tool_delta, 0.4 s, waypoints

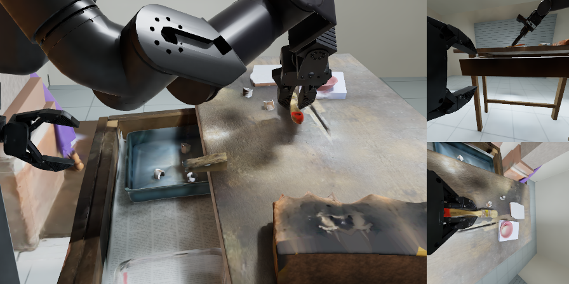R 158 377 972, 2 75 66, 100 -1 -1, 18. L -305 530 1091, 97 22 11, -22 97 -2, 93. Camera 425, 0 43 90, 100 0 0

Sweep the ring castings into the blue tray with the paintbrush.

R490467508502500500482 L500500500500500500500
